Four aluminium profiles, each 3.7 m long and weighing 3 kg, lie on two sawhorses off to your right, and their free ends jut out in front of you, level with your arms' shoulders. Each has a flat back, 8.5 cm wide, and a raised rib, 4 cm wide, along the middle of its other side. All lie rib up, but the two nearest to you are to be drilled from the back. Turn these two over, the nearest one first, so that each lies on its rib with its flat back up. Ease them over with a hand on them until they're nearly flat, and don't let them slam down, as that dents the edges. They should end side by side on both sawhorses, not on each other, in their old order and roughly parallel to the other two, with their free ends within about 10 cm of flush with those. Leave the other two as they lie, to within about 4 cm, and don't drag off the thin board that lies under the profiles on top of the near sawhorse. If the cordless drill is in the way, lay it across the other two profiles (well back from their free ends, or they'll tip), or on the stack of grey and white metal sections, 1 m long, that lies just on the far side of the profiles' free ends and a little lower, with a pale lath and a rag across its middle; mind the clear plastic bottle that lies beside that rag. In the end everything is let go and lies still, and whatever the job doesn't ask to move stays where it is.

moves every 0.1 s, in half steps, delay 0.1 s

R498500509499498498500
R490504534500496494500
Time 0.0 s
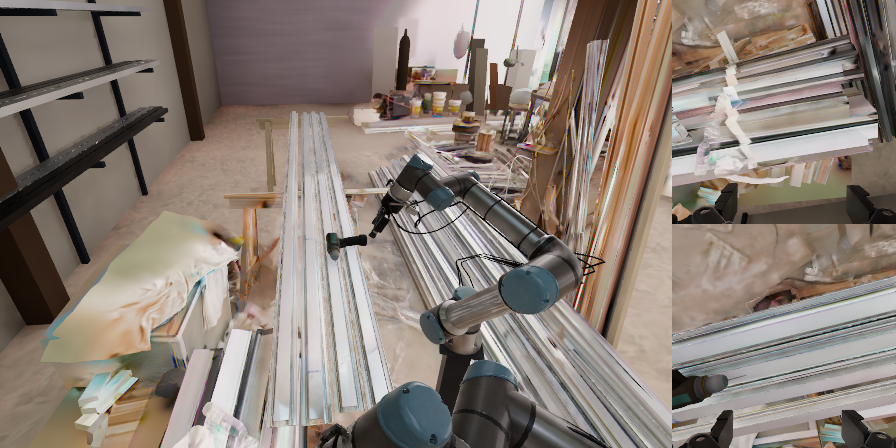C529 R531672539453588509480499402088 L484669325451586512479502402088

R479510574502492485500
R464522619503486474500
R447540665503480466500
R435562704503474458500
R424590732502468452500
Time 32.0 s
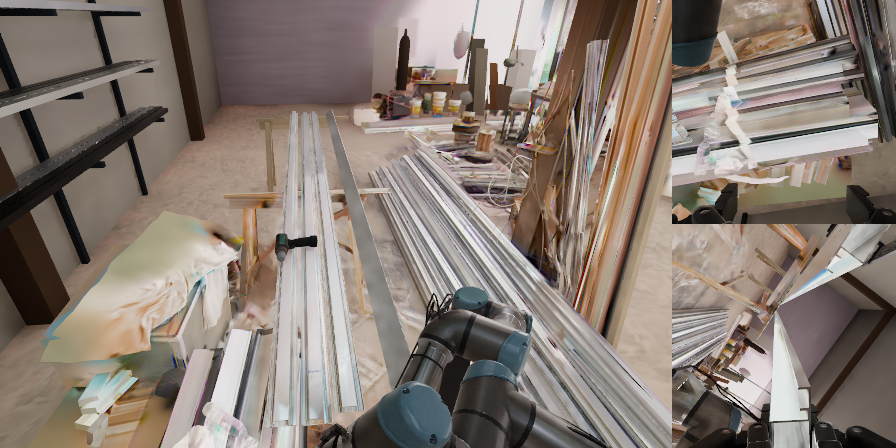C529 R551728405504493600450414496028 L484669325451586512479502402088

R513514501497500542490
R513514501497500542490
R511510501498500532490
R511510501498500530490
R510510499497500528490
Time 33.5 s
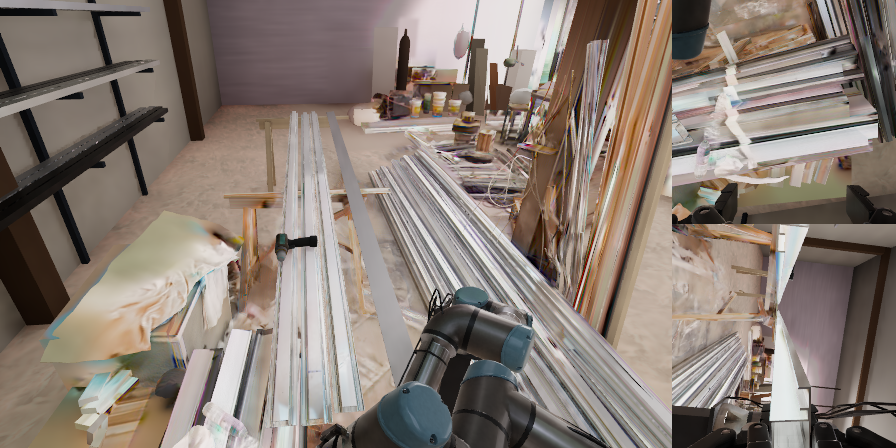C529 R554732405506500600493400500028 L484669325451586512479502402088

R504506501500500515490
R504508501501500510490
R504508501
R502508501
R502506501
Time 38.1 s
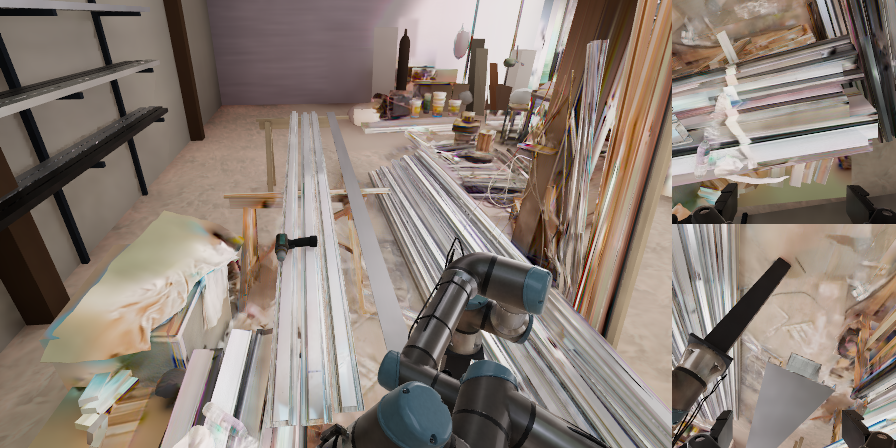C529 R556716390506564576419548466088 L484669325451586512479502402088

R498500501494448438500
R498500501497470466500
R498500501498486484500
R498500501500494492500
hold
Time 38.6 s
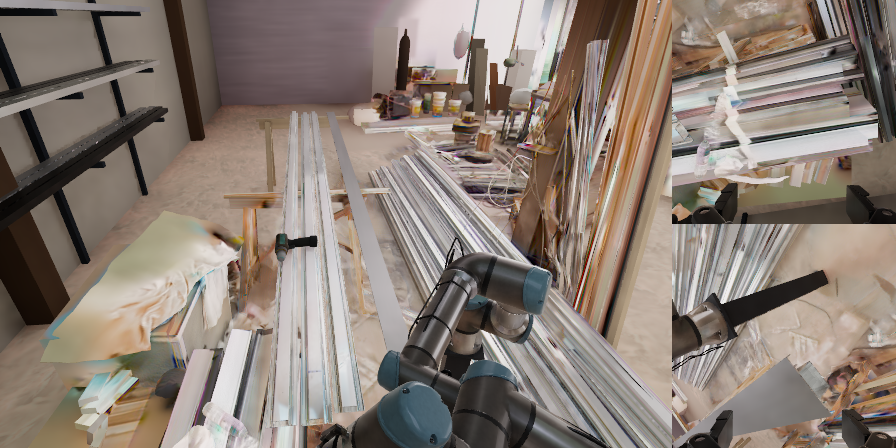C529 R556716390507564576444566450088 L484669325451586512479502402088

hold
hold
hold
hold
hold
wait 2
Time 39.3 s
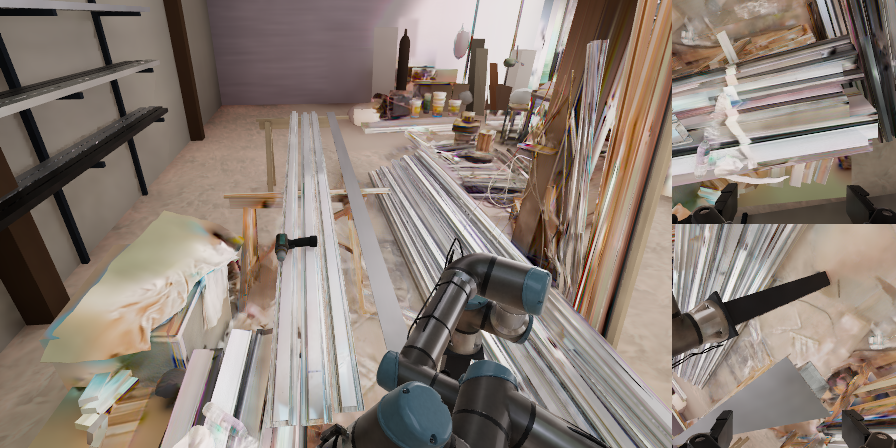C529 R556716390507564576445566449088 L484669325451586512479502402088

R496500499498498501500
R484502500497494497500
R466504503495486491500
R444506507494478485500
R422506511492468477500
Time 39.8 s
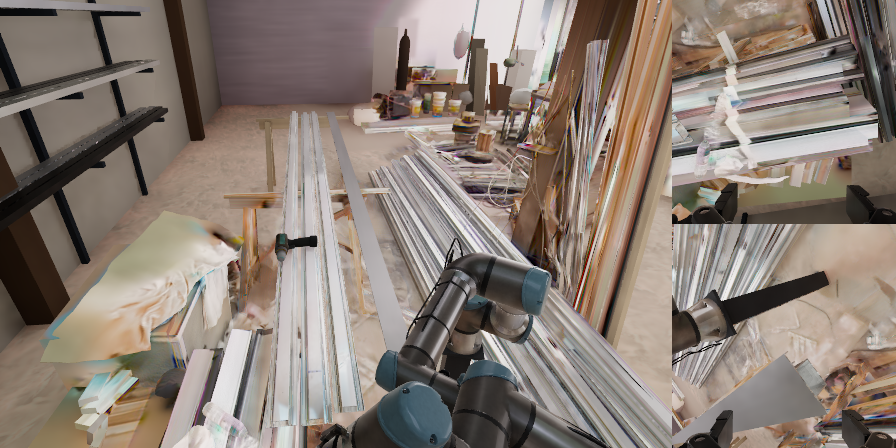C529 R554717390506565576447566448088 L484669325451586512479502402088

R401506516491460473500
R385506519490454470500
R372502524489450468500
R365500528491446465500
R362496533493444465500
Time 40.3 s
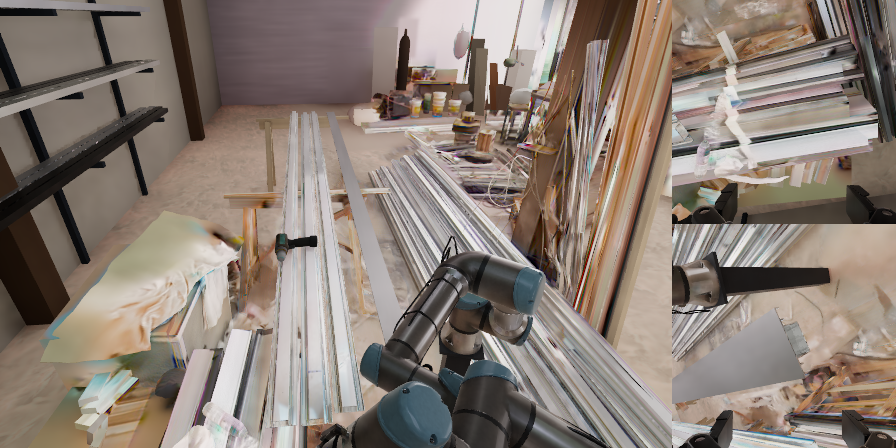C529 R537718393500568573471570435088 L484669325451586512479502402088

R364494534495444466500
R369492537496446470500
R379490537499450473500
R395488534500456477500
R415488529501464481500
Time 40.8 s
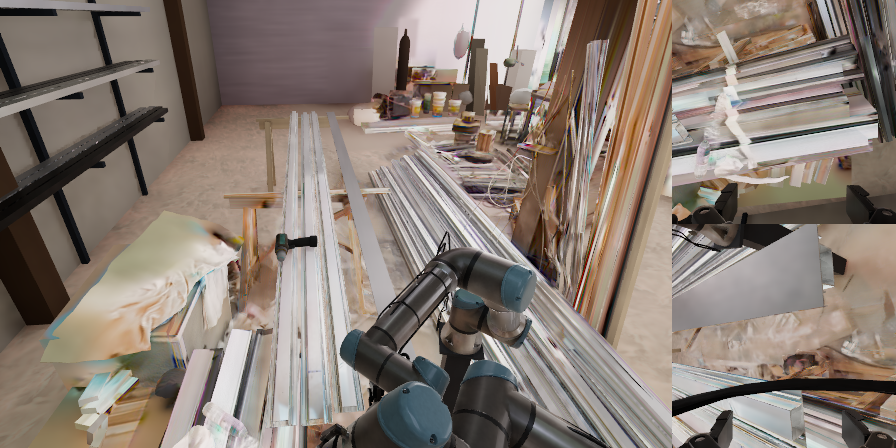C529 R518718398491571570502571429088 L484669325451586512479502402088

R438490523500474485500
R459492515502484491500
R476494511500490494500
R487494506
R495496503
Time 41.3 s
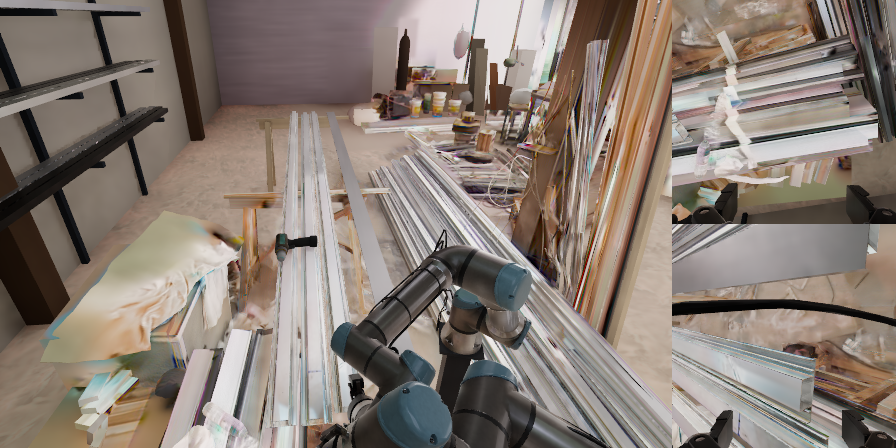C529 R510717401488571570514571430088 L484669325451586512479502402088

R498496501
R498496501
R500496500
R500496500
hold
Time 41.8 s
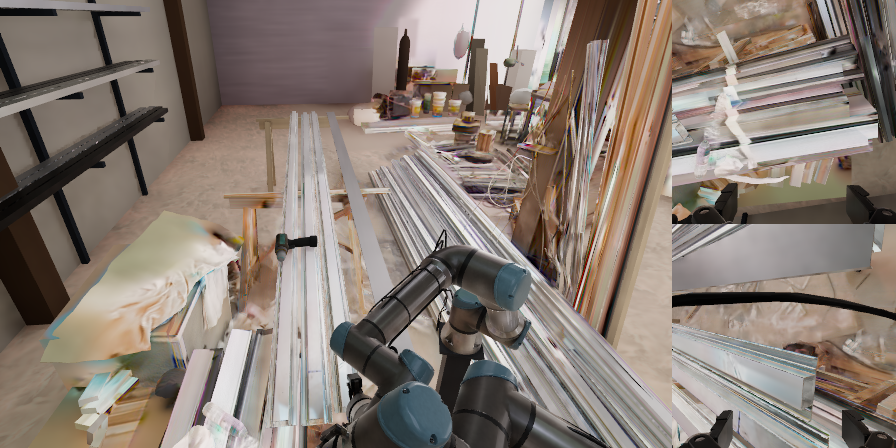C529 R510717401488571569515570431088 L484669325451586512479502402088

hold
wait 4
R501512504507500502500
R500524508514500505500
R501534512522500504500
R501538512521500503500
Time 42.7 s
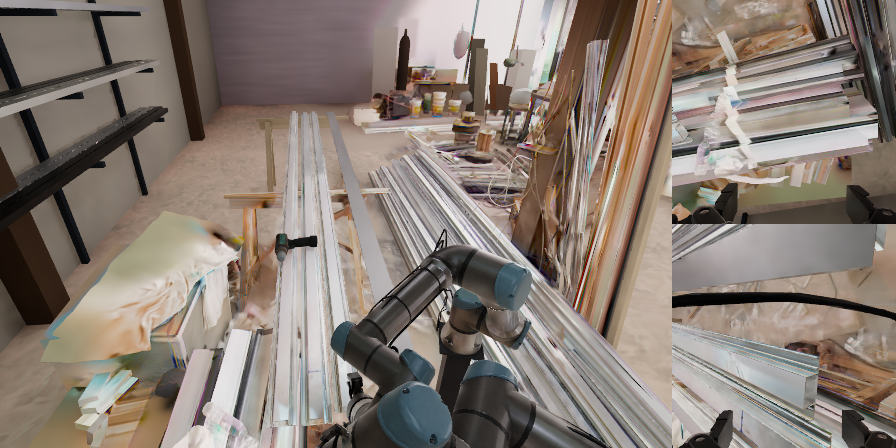C529 R510717401487570571514572432088 L484669325451586512479502402088

R502540514526500503500
R500542515528500505500
R498542517533500506500
R497542519535500507500
R496542522539500506500
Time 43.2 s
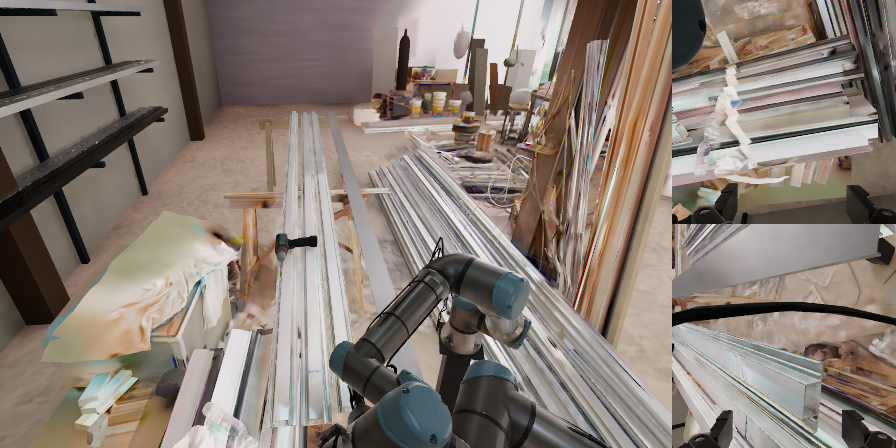C529 R510723404486559580512581442088 L484669325451586512479502402088

R497538521537498507500
R496538524539498506500
R495536526541498508500
R496530522535500507500
R494528524537500507500
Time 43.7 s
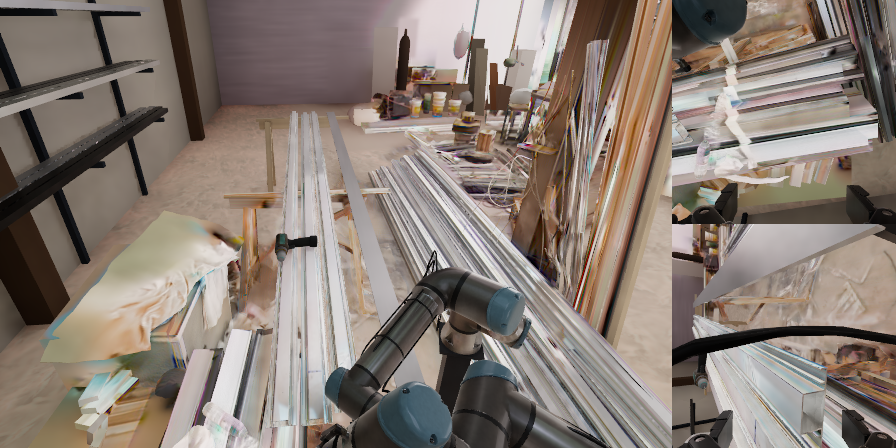C529 R509728407484541590508591460088 L484669325451586512479502402088

R494528524537500507500
R496524522533500506500
R496522524533498506491
R496520524530498504491
R496518522530498504491
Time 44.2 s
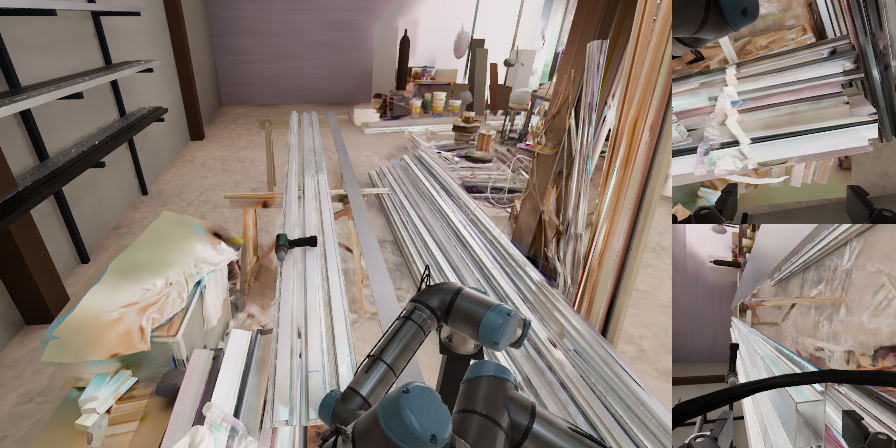C529 R509732411482522596505597478088 L484669325451586512479502402088

R494516522528500505490
R494514522526500503488
R493514520524500504489
R496512516519500503489
R496510516518500504479
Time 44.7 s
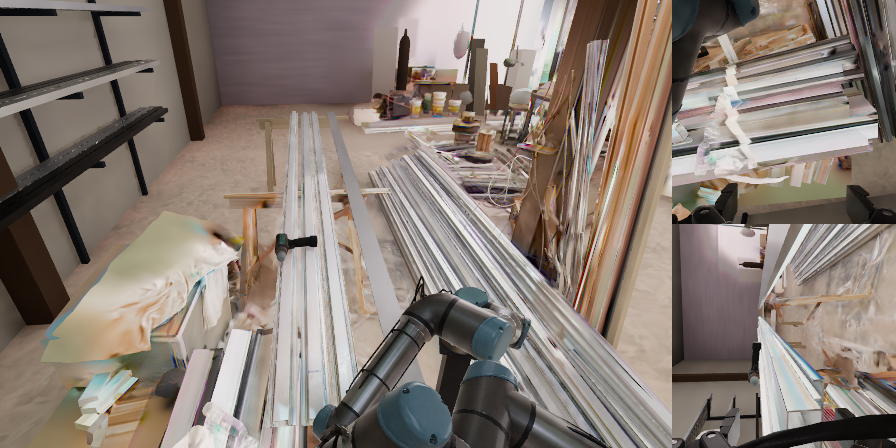C529 R508733415482509598502600492070 L484669325451586512479502402088

R495510514517500502487
R495508514515500502489
R497508511511500501460
R498506507508500500460
R499506504504500501460
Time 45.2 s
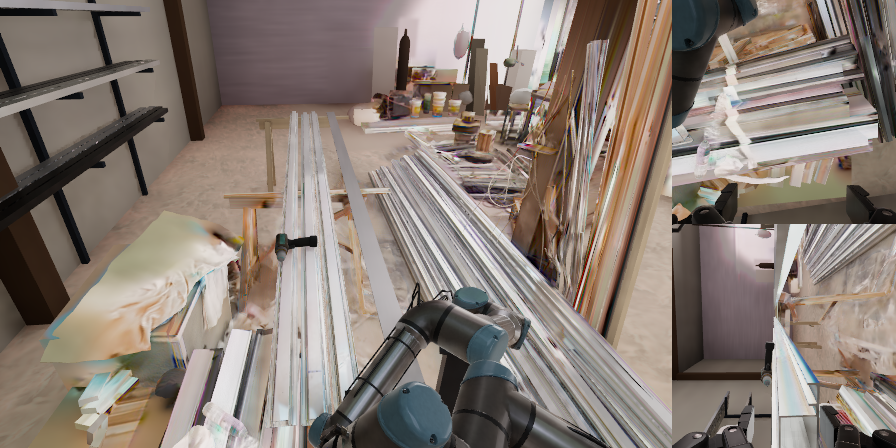C529 R508734417481501598501600499057 L484669325451586512479502402088

R499504502502500499460
R498504501502500499460
R500500500502500499472
R500500500502500499472
R500498500500500500472
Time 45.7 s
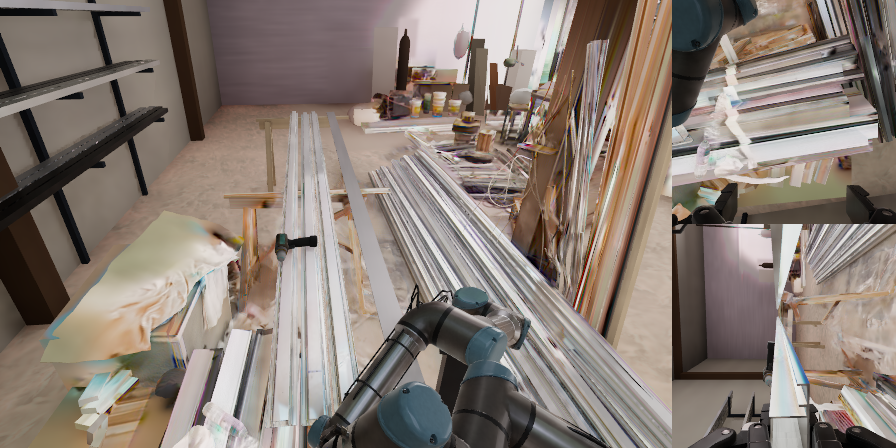C529 R507735417481500598501600500028 L484669325451586512479502402088

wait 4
R500494500
R500488500
R500476500
R500466500
R500468500
R500474500
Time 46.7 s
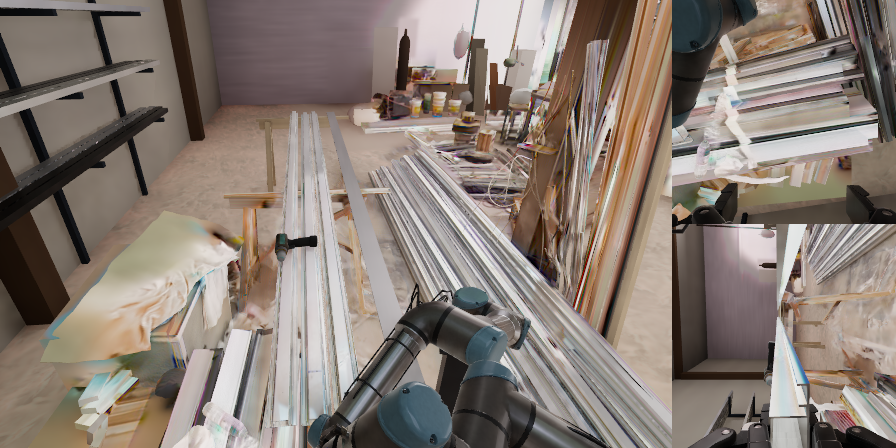C529 R507733417481500598501600500028 L484669325451586512479502402088

R500484500
R500490500
R500494500
hold
hold
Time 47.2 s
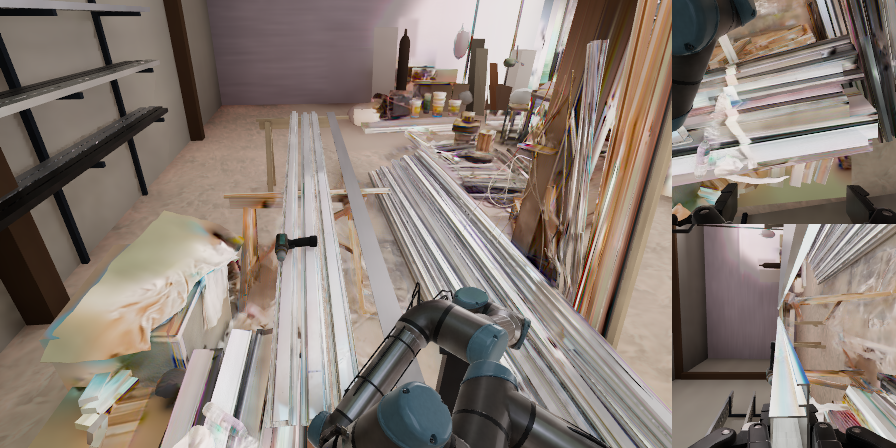C529 R507731417481500598501600500028 L484669325451586512479502402088

hold
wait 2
R504496501500500515490
R506490500498500530490
R511486501498500546490
R513482501497500557490
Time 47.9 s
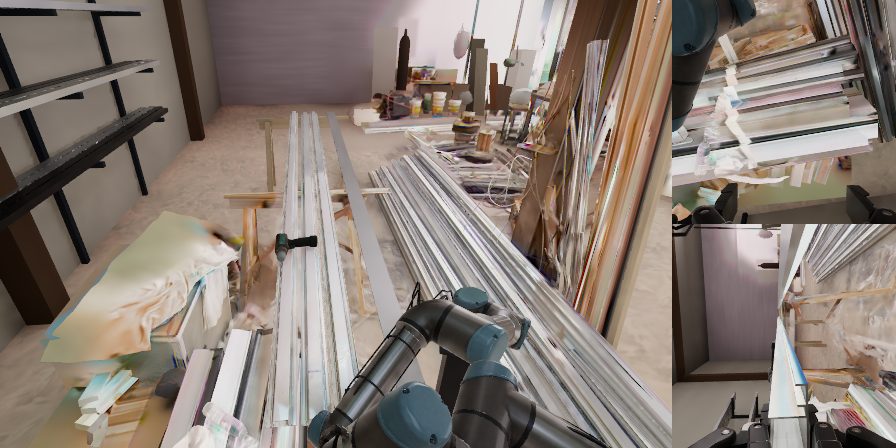C529 R508730417481500598495600499028 L484669325451586512479502402088

R515482500496500561490
R516484500497500565490
R516486500495500566490
R516488500495500568490
R516488500495500568490
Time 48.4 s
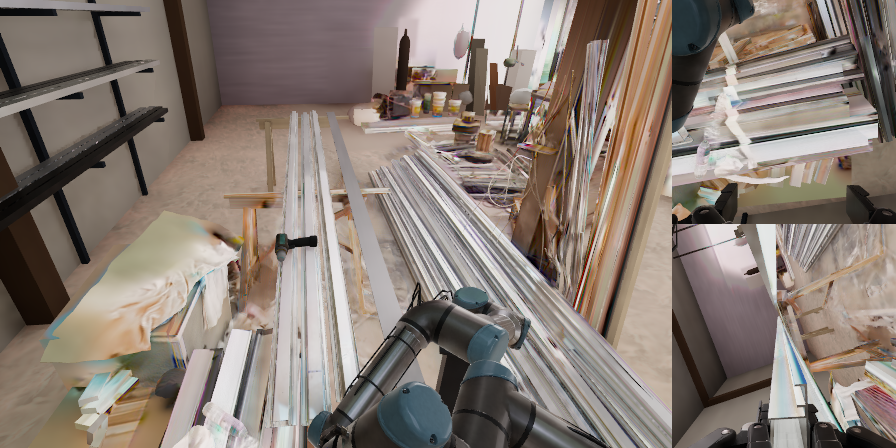C529 R510726417482496598461592496028 L484669325451586512479502402088

R516488500495500568490
R516488500495500568490
R516490500495500566490
R516492500495500566490
R516492500495500566490
